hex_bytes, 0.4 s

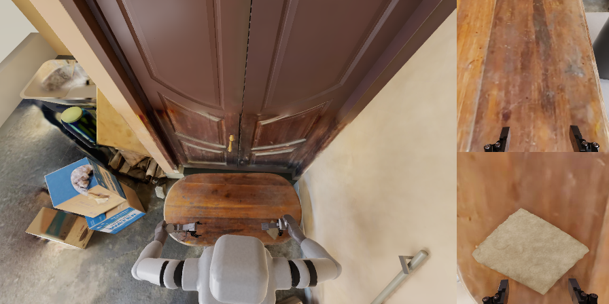R 362 1493 175, 4 100 0, -1 0 100, 70. L -216 1471 162, 72 70 2, 2 0 -100, 70. Camera 1519, -1 88 48, 100 1 0

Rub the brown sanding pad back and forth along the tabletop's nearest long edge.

7A780B8218027EC7EB000800800800800800800000
